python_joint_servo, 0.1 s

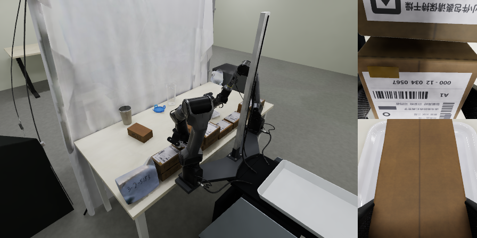R joints 16 107 -32 44 -29 -22, 370 -258 48, 69 -12 -71, -17 -99 0, 78. L joints -24 74 -25 -22 41 -99, 141 179 99, -2 -26 -97, 100 1 -2, 87. Camera -414 759 815, 60 -57 -56, -69 -73 0
right.servo_j([0.287, 1.865, -0.563, 0.775, -0.512, -0.379])
right.gripper.move(0.078)
left.servo_j([-0.411, 1.285, -0.444, -0.380, 0.723, -1.733])
left.gripper.move(0.087)

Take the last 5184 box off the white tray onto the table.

right.servo_j([0.282, 1.856, -0.571, 0.800, -0.499, -0.404])
right.gripper.move(0.069)
left.servo_j([-0.406, 1.288, -0.440, -0.392, 0.707, -1.723])
left.gripper.move(0.099)
